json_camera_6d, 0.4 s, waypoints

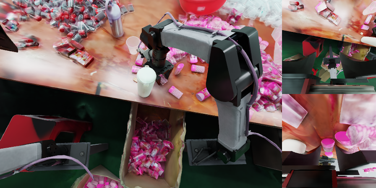R 104 -73 609, 5 43 90, 77 -59 23, 53. L -364 -119 302, 0 -15 99, 100 0 0, 87. Camera 558, 1 -34 -94
{"right": {"position": [0.104, -0.073, 0.609], "rotation": [-0.633, -0.685, 0.362, 0.773, -0.590, 0.234], "gripper": 0.053}, "left": {"position": [-0.364, -0.119, 0.302], "rotation": [0.000, -0.989, -0.148, 1.000, 0.000, 0.001], "gripper": 0.087}}

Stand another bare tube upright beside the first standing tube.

{"right": {"position": [0.102, -0.077, 0.607], "rotation": [-0.625, -0.694, 0.357, 0.779, -0.584, 0.227], "gripper": 0.052}, "left": {"position": [-0.364, -0.120, 0.302], "rotation": [0.001, -0.989, -0.150, 1.000, 0.001, 0.001], "gripper": 0.087}}
